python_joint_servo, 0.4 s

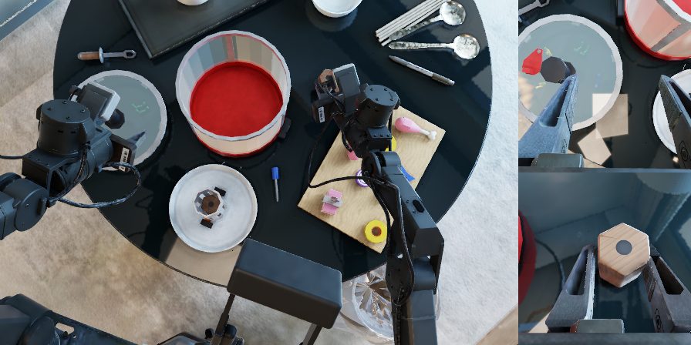R joints 28 148 -136 -7 6 -20, 609 3 34, 67 55 -50, 64 -77 1, 35. L joints -7 66 -40 -6 3 1, 352 298 202, 64 -6 -76, -9 -100 0, 64. Camera 239 19 960, 15 6 -99, 34 -94 0
right.servo_j([0.482, 2.576, -2.370, -0.122, 0.101, -0.354])
right.gripper.move(0.035)
left.servo_j([-0.130, 1.156, -0.698, -0.111, 0.055, 0.014])
left.gripper.move(0.064)

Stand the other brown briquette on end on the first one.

right.servo_j([0.485, 2.580, -2.387, -0.108, 0.109, -0.354])
right.gripper.move(0.009)
left.gripper.move(0.065)
